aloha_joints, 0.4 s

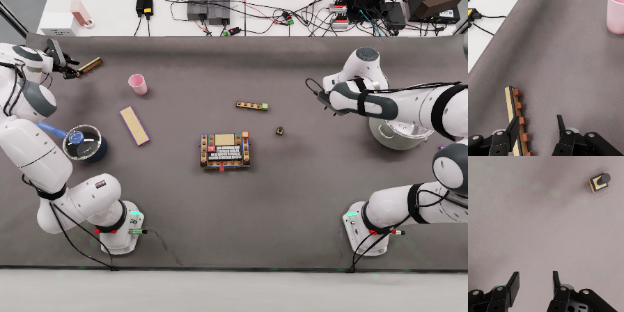R joints 3 -6 15 -142 2 135 -120, 436 -379 173, 0 0 -100, 67 74 0, 44. L joints 33 42 -3 -86 -45 130 129, 704 805 113, 42 -40 -81, -88 -41 -25, 49. Camera -154 26 1214, 34 1 -94, 1 -100 -1
[0.569, 0.737, -0.051, -1.501, -0.780, 2.271, 2.254, 0.56, 0.055, -0.113, 0.266, -2.481, 0.026, 2.363, -2.088, 0.50]

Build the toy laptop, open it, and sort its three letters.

[0.610, 0.810, -0.054, -1.384, -0.799, 2.165, 2.168, 0.55, 0.055, -0.113, 0.266, -2.481, 0.026, 2.363, -2.088, 0.49]
